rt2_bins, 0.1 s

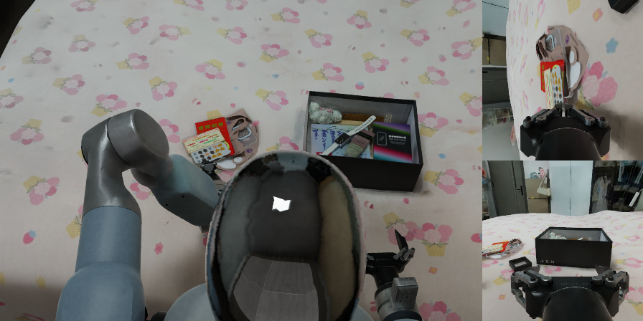R 418 -209 147, 95 14 -29, 15 -99 0, 104. L 645 211 26, 82 31 -48, -45 -18 -87, 6. Camera -176 15 1175, 59 7 -81, 12 -99 0

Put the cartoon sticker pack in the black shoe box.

0 128 128 128 128 128 128 0 130 129 138 128 127 128 254
